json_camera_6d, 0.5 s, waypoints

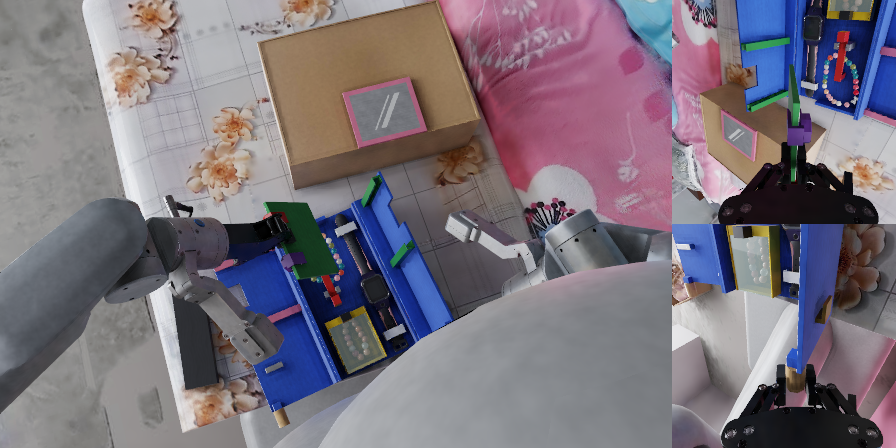R 171 164 887, -43 51 74, 78 -20 59, 17. L -67 19 803, 52 -2 85, -74 48 47, 5. Camera 1026, 0 -26 -96
{"right": {"position": [0.171, 0.164, 0.887], "rotation": [-0.452, -0.836, 0.311, 0.781, -0.201, 0.592], "gripper": 0.017}, "left": {"position": [-0.067, 0.019, 0.803], "rotation": [0.419, 0.877, -0.235, -0.743, 0.480, 0.465], "gripper": 0.005}}

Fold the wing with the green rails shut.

{"right": {"position": [0.111, 0.192, 0.880], "rotation": [-0.463, -0.834, 0.301, 0.687, -0.123, 0.716], "gripper": 0.000}, "left": {"position": [-0.055, 0.018, 0.820], "rotation": [0.420, 0.877, -0.235, -0.743, 0.481, 0.466], "gripper": 0.000}}
